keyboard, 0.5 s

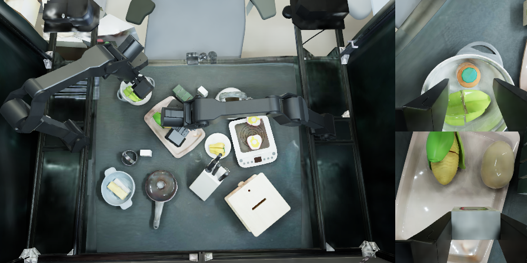R -51 918 232, -27 94 18, 57 1 82, 32. L -217 900 389, 19 96 18, 66 0 -75, 41. Camera 1000, 0 98 21, 100 0 0

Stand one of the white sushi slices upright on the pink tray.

R> a1 f53 w2 x11
